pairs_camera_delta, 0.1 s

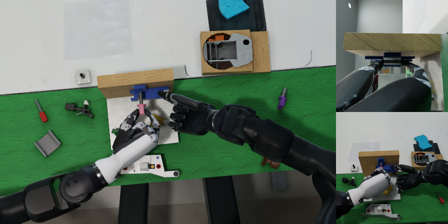R -14 -42 1134, -91 -40 4, -1 12 99, 28, tips 7 94 173, 8 142 187, -6 94 121, -25 98 124, -43 98 120. L -58 -2 1084, -3 -92 39, 100 -3 0, 9, tips 4 121 161, 5 157 166, 14 113 108, 34 116 106, 51 119 104. Camera 1218, 0 -13 -99

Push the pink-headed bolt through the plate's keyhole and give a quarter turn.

R: position x=+2 y=-1 z=+2 rotation rx=-0.1 ry=+0.1 rz=+0.1 grip=-28 thumb thumb_x=+0 thumb_y=+0 thumb_z=+0 index index_x=+0 index_y=+0 index_z=+0 | L: position x=-1 y=-2 z=-1 rotation rx=+0.6 ry=+0.0 rz=-0.2 grip=-9 thumb thumb_x=+0 thumb_y=+0 thumb_z=+0 index index_x=+0 index_y=+0 index_z=+0
